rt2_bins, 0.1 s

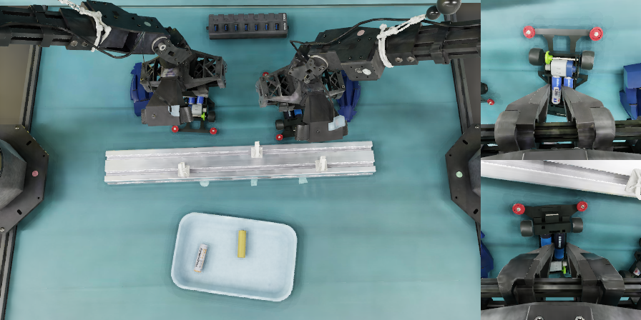R 146 -82 24, -1 16 -99, -18 97 16, 16. L 172 93 25, -2 -23 -97, 5 97 -23, 15. Camera -180 9 792, 27 0 -96, 0 -100 0

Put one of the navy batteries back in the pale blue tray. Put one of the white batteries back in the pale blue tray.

0 128 128 127 127 129 127 255 129 128 127 129 127 128 255
